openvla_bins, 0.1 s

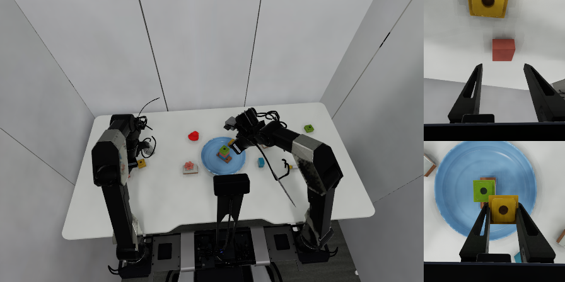R 89 12 922, -42 16 89, 66 -63 42, 31. L -354 109 925, -35 67 65, 47 73 -50, 55. Camera 878, -1 -56 -83

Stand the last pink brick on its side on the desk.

122 130 129 128 128 128 48 126 132 130 127 129 130 146
